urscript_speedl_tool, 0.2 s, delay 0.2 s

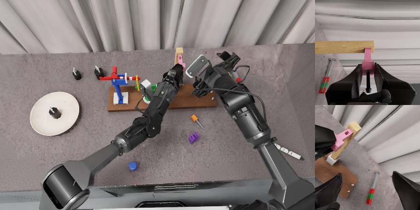R 161 578 424, -9 55 83, 65 -60 47, 90. L 71 600 429, 47 -1 89, 0 -100 -2, 21. Camera 852, 0 89 45, 100 0 0

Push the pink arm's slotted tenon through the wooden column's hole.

speedl(in_tool([0.000, 0.000, 0.000, 0.00, 0.00, 0.00]), a=5) # right
rq_move(25) # right
speedl(in_tool([0.005, 0.001, 0.010, 0.04, 0.01, -0.01]), a=5) # left
rq_move(255) # left
